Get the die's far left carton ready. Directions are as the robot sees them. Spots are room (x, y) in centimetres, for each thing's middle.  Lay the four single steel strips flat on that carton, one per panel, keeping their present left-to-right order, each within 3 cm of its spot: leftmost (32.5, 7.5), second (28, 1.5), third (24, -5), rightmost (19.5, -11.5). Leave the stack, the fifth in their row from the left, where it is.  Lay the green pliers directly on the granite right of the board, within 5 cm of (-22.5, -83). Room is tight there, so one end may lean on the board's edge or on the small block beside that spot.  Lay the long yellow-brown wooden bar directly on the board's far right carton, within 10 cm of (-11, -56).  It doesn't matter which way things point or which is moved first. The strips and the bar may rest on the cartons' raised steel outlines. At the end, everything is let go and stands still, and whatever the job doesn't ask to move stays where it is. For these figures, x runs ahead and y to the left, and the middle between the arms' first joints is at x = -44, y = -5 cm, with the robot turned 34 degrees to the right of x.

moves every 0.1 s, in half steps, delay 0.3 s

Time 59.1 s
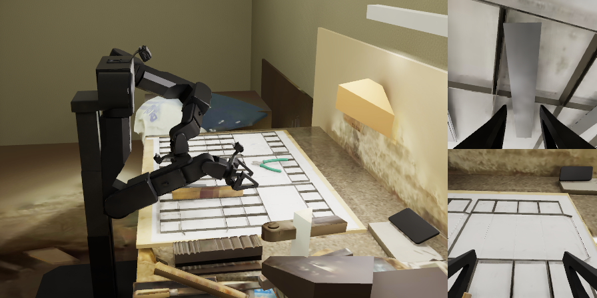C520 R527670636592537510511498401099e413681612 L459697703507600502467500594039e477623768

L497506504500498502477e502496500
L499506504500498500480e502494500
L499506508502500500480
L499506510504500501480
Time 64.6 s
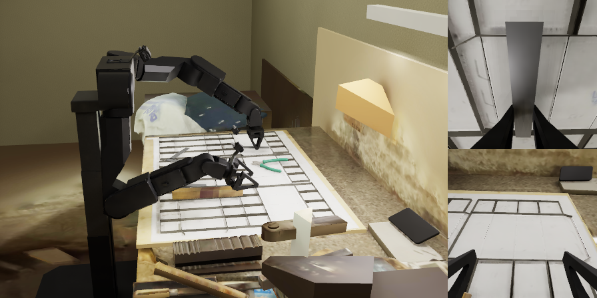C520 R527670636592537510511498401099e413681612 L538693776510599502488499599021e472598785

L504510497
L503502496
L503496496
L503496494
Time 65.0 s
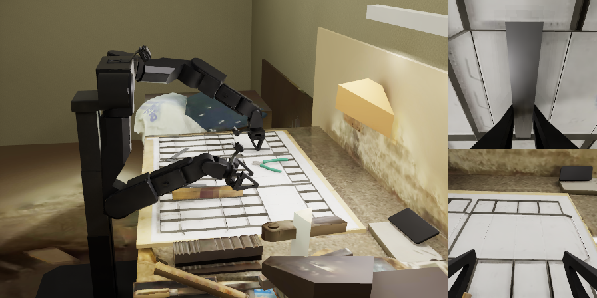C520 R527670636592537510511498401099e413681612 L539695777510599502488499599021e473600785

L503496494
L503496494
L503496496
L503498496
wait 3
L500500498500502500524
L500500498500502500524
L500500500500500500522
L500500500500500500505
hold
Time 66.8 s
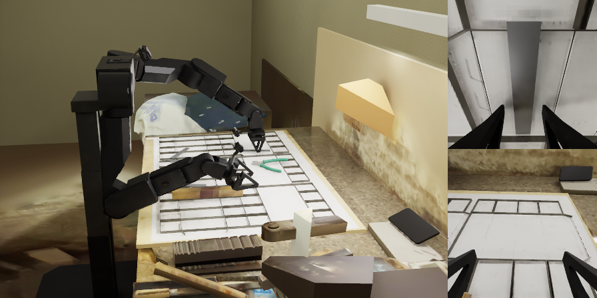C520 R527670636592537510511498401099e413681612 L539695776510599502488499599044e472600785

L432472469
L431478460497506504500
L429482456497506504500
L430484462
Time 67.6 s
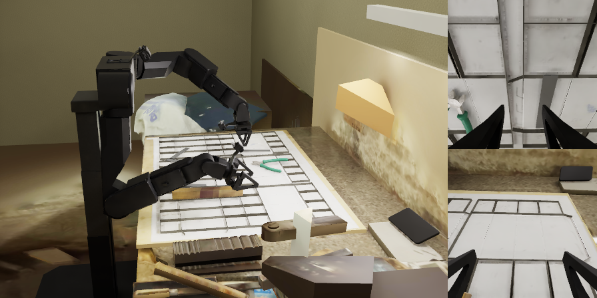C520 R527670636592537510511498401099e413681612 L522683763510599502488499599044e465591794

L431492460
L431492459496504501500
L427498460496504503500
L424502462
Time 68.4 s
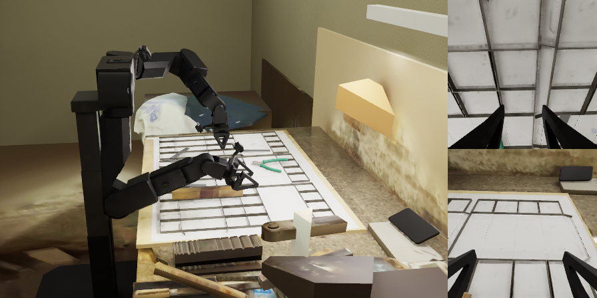C520 R527670636592537510511498401099e413681612 L498681748510600502491499600044e461592798

L427504454497506504496
L430504450496508501500
L428504448496506503500
L428506450496504503500
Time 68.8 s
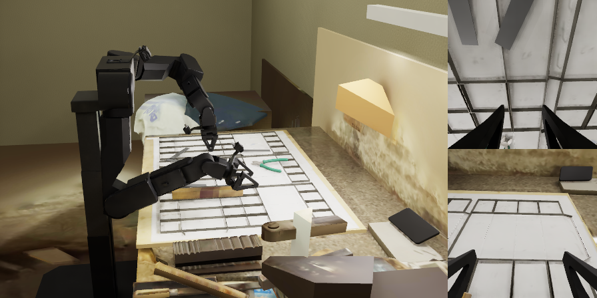C520 R527670636592537510511498401099e413681612 L485682742509600503491498600044e460599798

L432506447496506501500
L432506451496506503500
L456502466496506503500
L494496481499502492500
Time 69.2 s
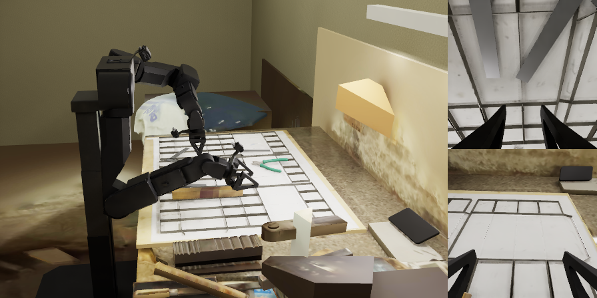C520 R527670636592537510511498401099e413681612 L473683734508600503492498600040e461609796

L480502485
L483506480
L482508485e515506482
L485510490500500500500e512500485
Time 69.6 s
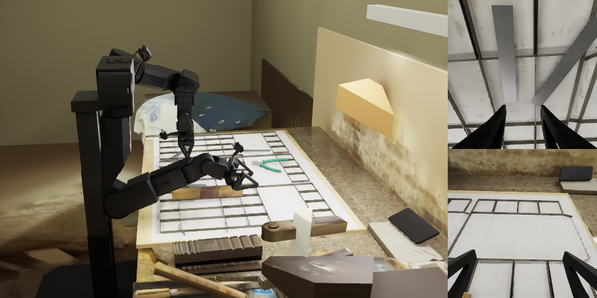C520 R527670636592537510511498401099e413681612 L462683727506600501495500600040e463614792

L484512498
L488508496
L489508494e522480483
L485512494e527472477
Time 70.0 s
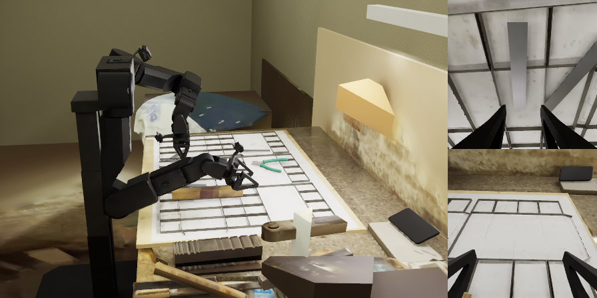C520 R527670636592537510511498401099e413681612 L459684724507600500495501600040e466615789

L491506505506504501500
L490506501
L494506501e514484488
L496504501e511482491
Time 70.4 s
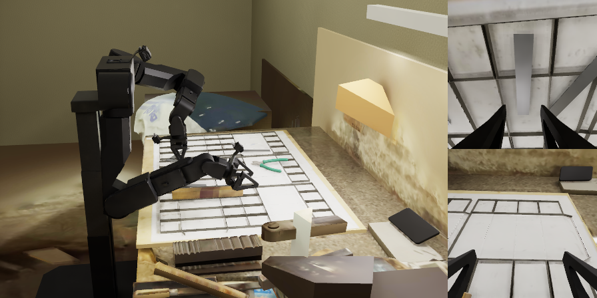C520 R527670636592537510511498401099e413681612 L456685722507600499495501600040e469612786

L505500509
L501502504
L501502504
L501502504
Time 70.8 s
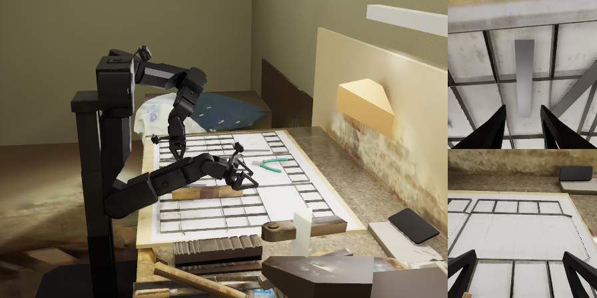C520 R527670636592537510511498401099e413681612 L455686722507600500496500600040e471610784

L499502504
hold
hold
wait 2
L504520503
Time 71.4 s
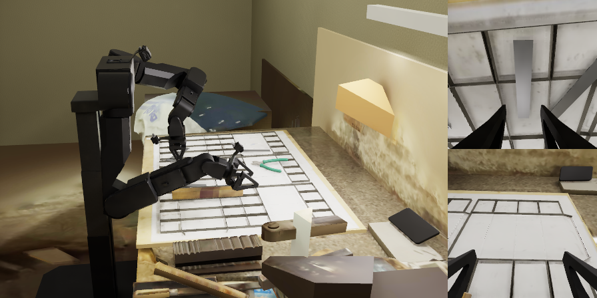C520 R527670636592537510511498401099e413681612 L455686722506600500496500600040e471610784

L504534503
L494538503e510502487
L490534503e517492482
L501524508
L504520497
L499518496
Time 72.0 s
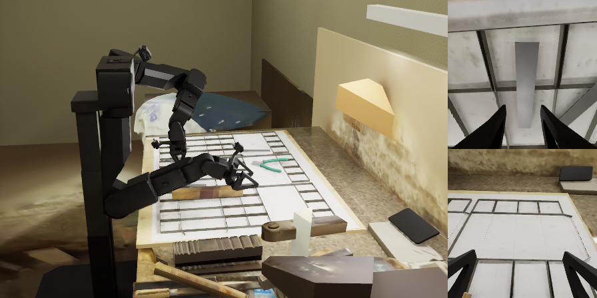C520 R527670636592537510511498401099e413681612 L455692722506600500495501600040e471612784

L497514496
L493514495e506506489
L495516493e506506489
L499518496
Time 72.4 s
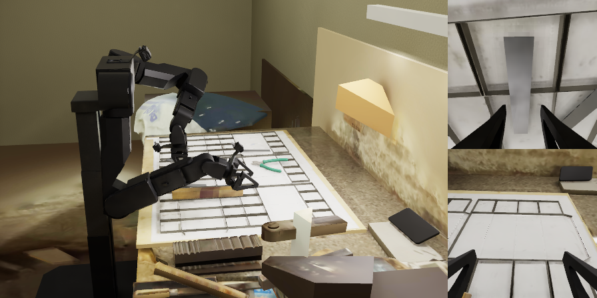C520 R527670636592537510511498401099e413681612 L456695723507600501495499600040e473611782

L501512496
L498508498
L496508497
L498508498500500500461
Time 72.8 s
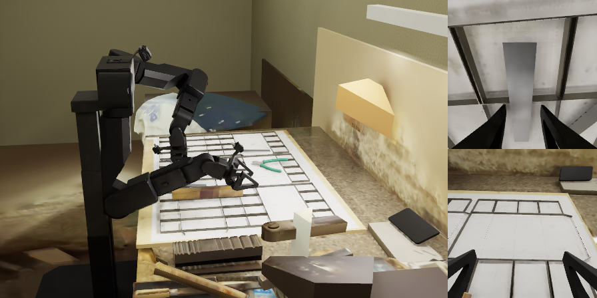C520 R527670636592537510511498401099e413681612 L456697723507600501495500600040e473612781

L496508497500500502461
L494502499502500502475e501510496
L496502499502500500480
L495502495500500502480
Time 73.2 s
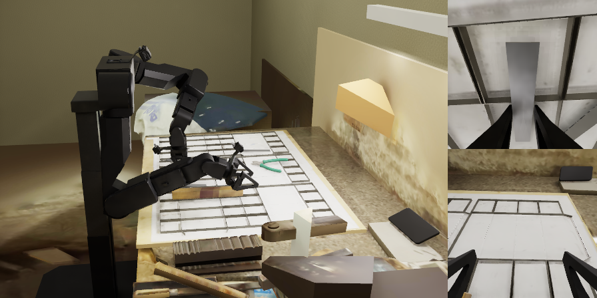C520 R527670636592537510511498401099e413681612 L456697722507600500495500600023e473612781

L495504493498500502480
L495504495
L495502495
L495502495
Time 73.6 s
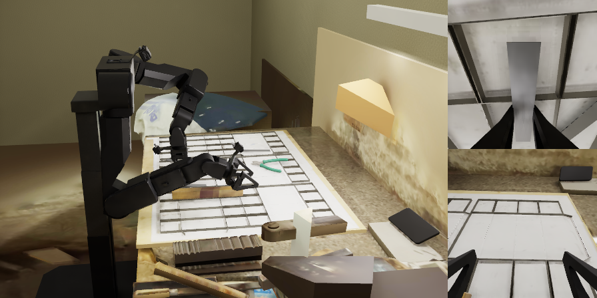C520 R527670636592537510511498401099e413681612 L456697723507600501495499600021e473612781

L495502495
L494504497
L494502497
L494502497
L496502499
L494502499
L496490499
L496476499
L509458509
L528442518
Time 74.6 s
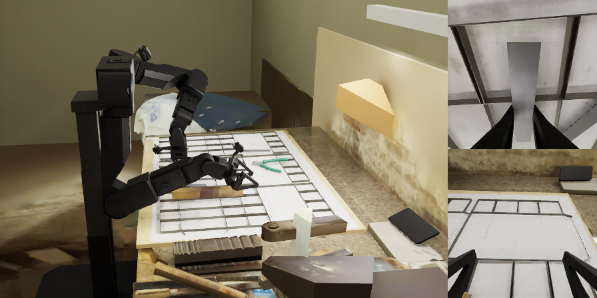C520 R527670636592537510511498401099e413681612 L456697723507600501495500600021e473612781

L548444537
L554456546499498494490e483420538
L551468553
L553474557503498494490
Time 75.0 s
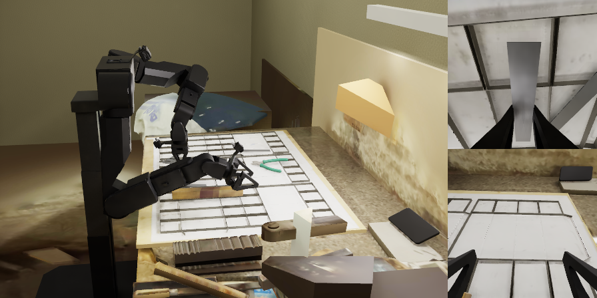C520 R527670636592537510511498401099e413681612 L458691724505600500496500600021e473605783

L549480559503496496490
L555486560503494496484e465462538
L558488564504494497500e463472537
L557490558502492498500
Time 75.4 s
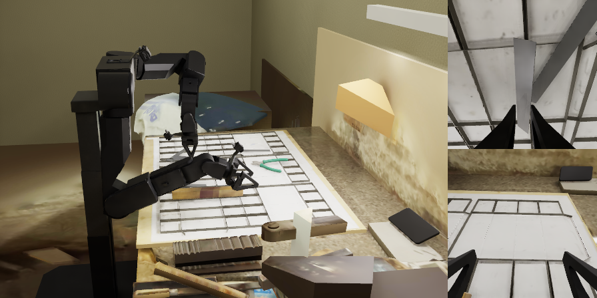C520 R527670636592537510511498401099e413681612 L468685732506600499496501600009e469592790

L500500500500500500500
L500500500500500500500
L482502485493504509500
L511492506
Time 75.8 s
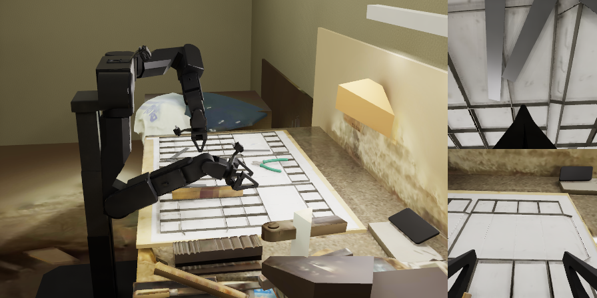C520 R527670636592537510511498401099e413681612 L477684742507600501494500600000e464587795

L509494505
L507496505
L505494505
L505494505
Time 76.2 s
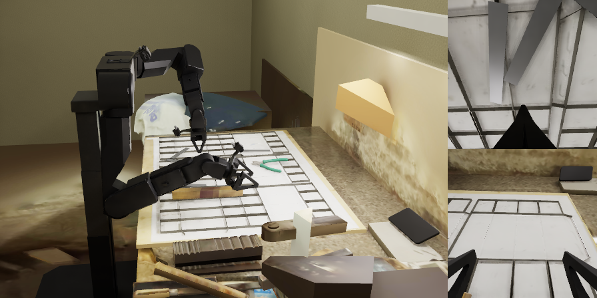C520 R527670636592537510511498401099e413681612 L475684740504600498495502600000e464587795

L504496503
hold
hold
hold
hold
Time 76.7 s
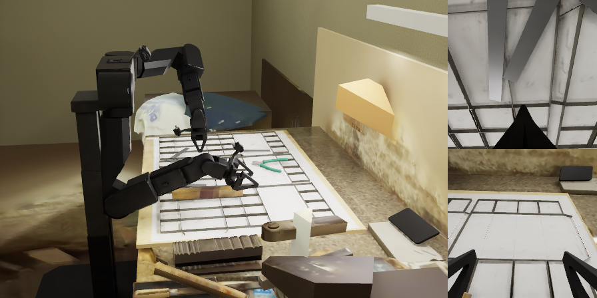C520 R527670636592537510511498401099e413681612 L476684740505600499495501600000e464587795

L479498489502506498538
L460498481503510496538
L435498461498516500529e500546502
L431500455496518501509e502554498
L455500460494512501500
L466500471496510501500
L470500470496510499500
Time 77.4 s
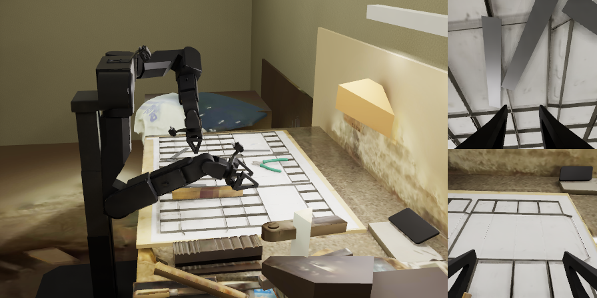C520 R527670636592537510511498401099e413681612 L470684740508600503499497600037e464590795

L458504470497510504500
L464502471497510504500
L477500479496506501500
L480502483496504501500
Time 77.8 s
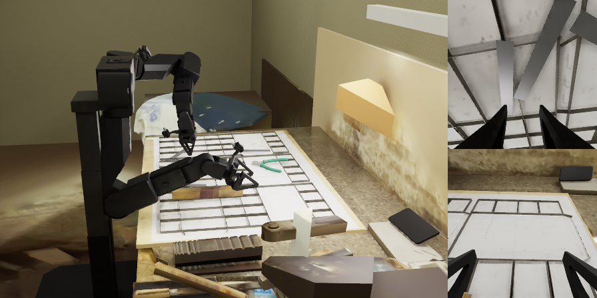C520 R527670636592537510511498401099e413681612 L464684736511599502505498600038e465596794

L480506485498504502500e514502486
L476508485497506504500e517502482
L484508486500508502500
L488506486
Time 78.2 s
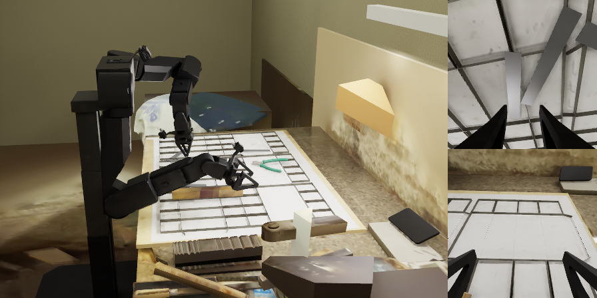C520 R527670636592537510511498401099e413681612 L461684734511599501507498600038e466599793

L484506486
L484502486e510502487
L489498489e511496489
L497498492
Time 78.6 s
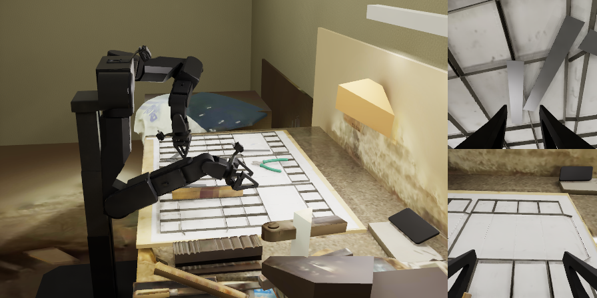C520 R527670636592537510511498401099e413681612 L459686733511599501509498600038e467600791

L497500494
L497500494
L497500494
L497500496
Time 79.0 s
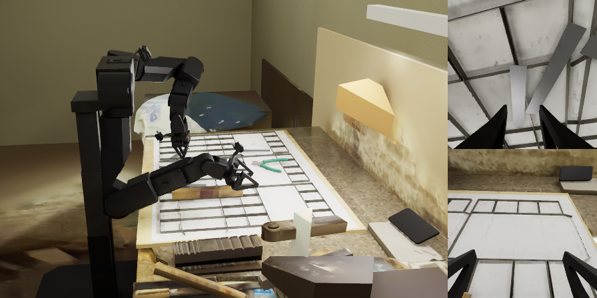C520 R527670636592537510511498401099e413681612 L458686732511599501509498600038e468600791

L496500497
L496500499
hold
hold
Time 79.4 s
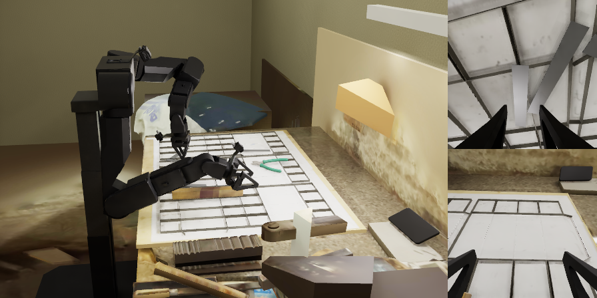C520 R527670636592537510511498401099e413681612 L458686732511599500510499599038e468601790

hold
L492518497
L487534494500502502500
L483540494499502506500
L498534500
L503528504
L502528502
L502524502
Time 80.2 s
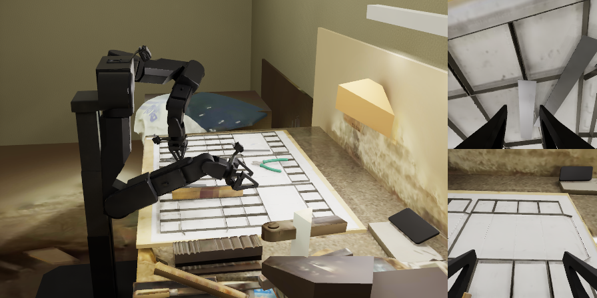C520 R527670636592537510511498401099e413681612 L455690730509600498512500599038e469604789

L506518503
L506516503
L506518503e494522501
L504522503e492526501
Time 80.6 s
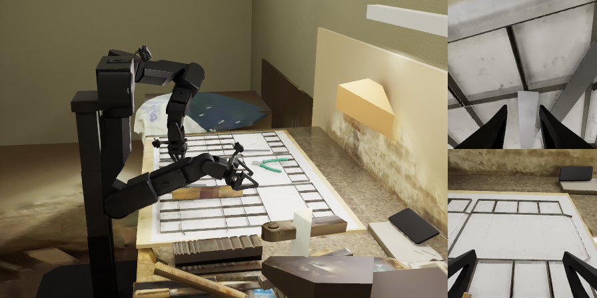C520 R527670636592537510511498401099e413681612 L454694730508600499512500599038e469607788

L502516502
L503510506
L503508506
L501508506502496500463
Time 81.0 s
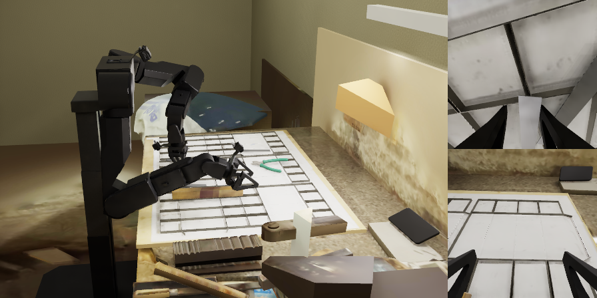C520 R527670636592537510511498401099e413681612 L455697730509600498513500599038e469609788

L503506506502496500463
L500506502500496500476
L500508500500498500480
L500508500500498502480
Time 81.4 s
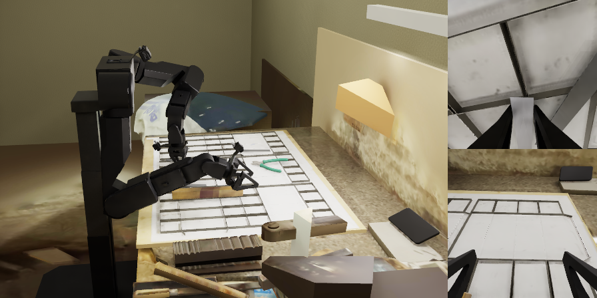C520 R527670636592537510511498401099e413681612 L455697730509600500513499599023e469609788

L500508500500498502480
L502506498
L502506498
L502506498
L502506498
L502506498
L502506498
L502506498
L502506498
L502494498
L502480498
L513460508
L528442518
L548444537499496494490
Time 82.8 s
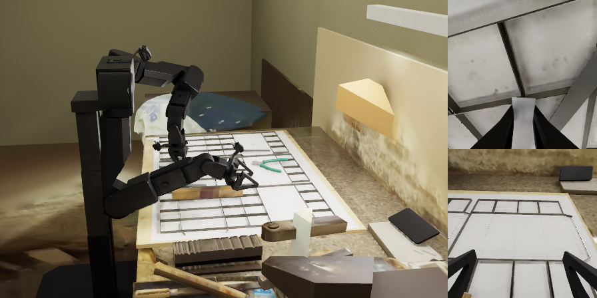C520 R527670636592537510511498401099e413681612 L455697731509600500512499599021e468608788

L550460551501492496490
L552474561504492497490
L562480563505490495490e458452543
L564486565505488495490e454468544
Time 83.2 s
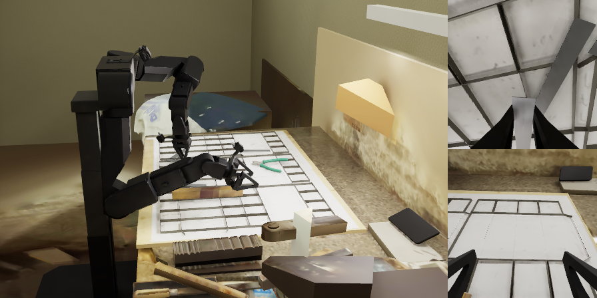C520 R527670636592537510511498401099e413681612 L459688733507600498512502599021e467598791

L558488562501486496490
L568486562503490494490
L570490568507488495490e462480529
L567494570507488495490e457498533
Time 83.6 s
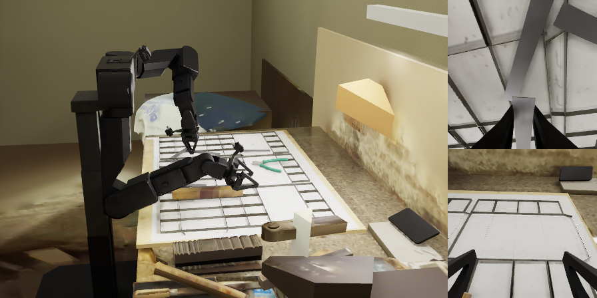C520 R527670636592537510511498401099e413681612 L468685742507600498509502600021e461589798

L560496564501486496490
L564498563501488496490
L570494568503488494490
L569496574505486495490e469512522
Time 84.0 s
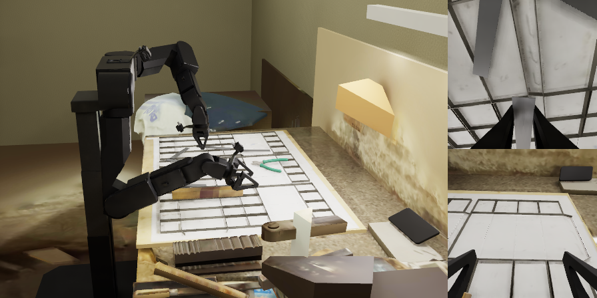C520 R527670636592537510511498401099e413681612 L479683752507600499506501600021e455585802

L565498573505486495490e467522524
L562502565501484496490
L564502567503488496490
L568500566503490494490e489518507
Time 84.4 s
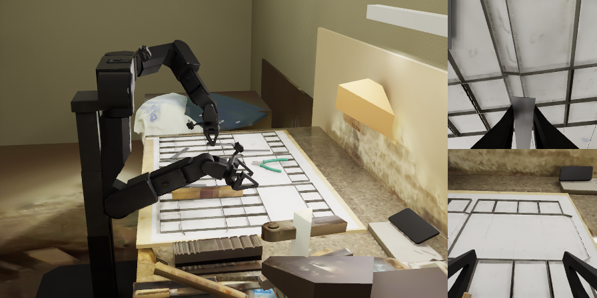C520 R527670636592537510511498401099e413681612 L490683762508600499502501600021e452584805

L568502568505490495490e491524507
L560508563501486496490
L559510572503486496490
L564508567503488496490
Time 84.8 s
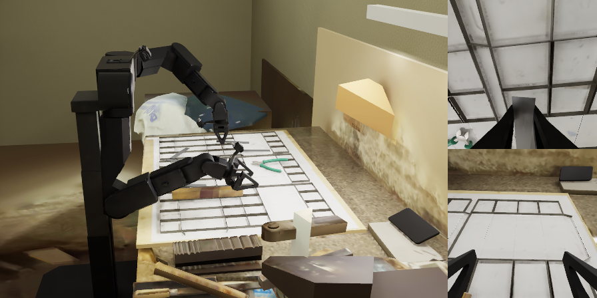C520 R527670636592537510511498401099e413681612 L501684771508600499499501600021e450587806

L565512559503490496490
L544506536503492496490
L536508535502492498490
L534512531500494498490e509522493
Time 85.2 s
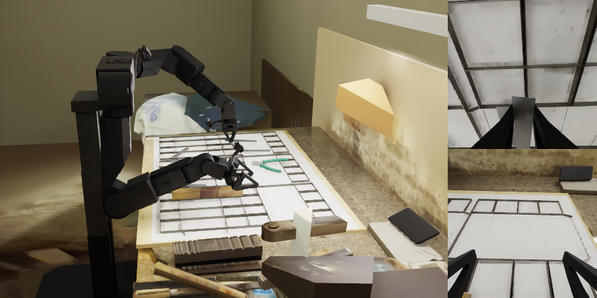C520 R527670636592537510511498401099e413681612 L510687782509600500493501600021e451590806

L540514536502492498490e513526490
L527506524503494496490
L523506521
L522508515
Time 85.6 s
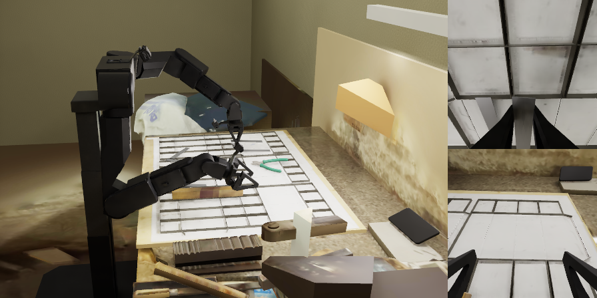C520 R527670636592537510511498401099e413681612 L516690788509600500491501600021e454593804

L522512517
L520508515
L517504512
L515506510
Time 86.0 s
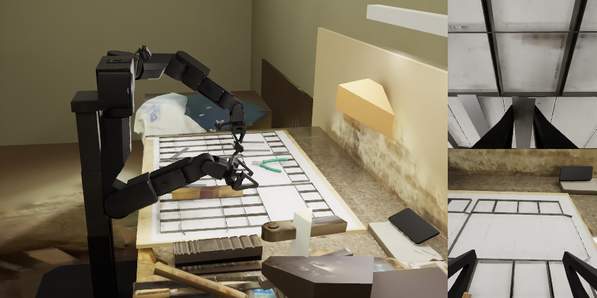C520 R527670636592537510511498401099e413681612 L519692791509600501489500599021e455595803

L513508508
L511510506
L511506506
L510500503
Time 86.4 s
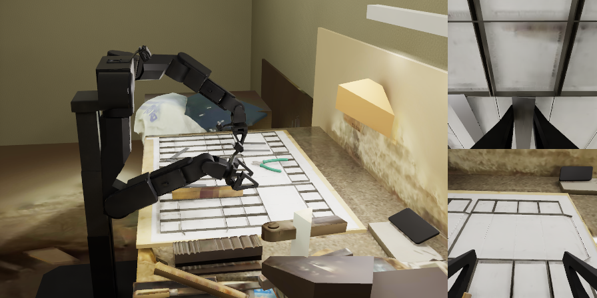C520 R527670636592537510511498401099e413681612 L521694792509600501489500599021e457597801

L510496503
L510496501
L510496501
L508496501
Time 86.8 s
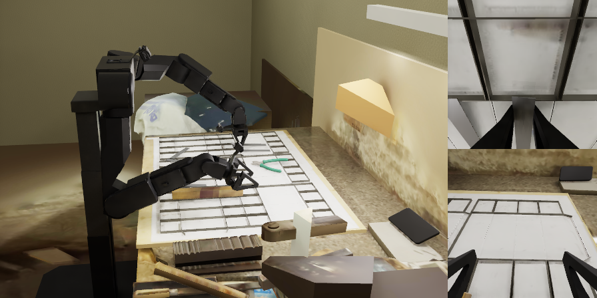C520 R527670636592537510511498401099e413681612 L521696793509600501489500599021e457598801

L506498501
hold
hold
hold
